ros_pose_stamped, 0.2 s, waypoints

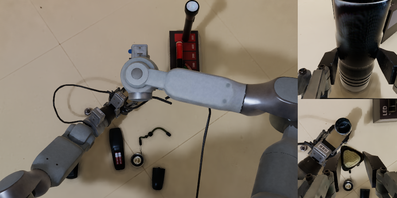R 473 -46 282, 21 -2 -98, -12 -99 0, 32. L 534 -34 74, 61 -72 -34, -77 -64 0, 50. Camera 97 -21 1460, 27 -3 -96, -12 -99 0
right_pose: {position: {x: 0.4733, y: -0.0457, z: 0.2818}, orientation: {x: 0.992, y: -0.060, z: 0.107, w: 0.006}}
right_gripper: {position: 0.0324}
left_pose: {position: {x: 0.5337, y: -0.0339, z: 0.0745}, orientation: {x: 0.742, y: -0.347, z: 0.520, w: 0.241}}
left_gripper: {position: 0.0496}

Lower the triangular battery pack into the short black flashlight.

right_pose: {position: {x: 0.5103, y: -0.0384, z: 0.2950}, orientation: {x: 0.993, y: -0.048, z: 0.110, w: 0.004}}
right_gripper: {position: 0.0000}
left_pose: {position: {x: 0.5331, y: -0.0344, z: 0.0750}, orientation: {x: 0.742, y: -0.345, z: 0.521, w: 0.241}}
left_gripper: {position: 0.0083}
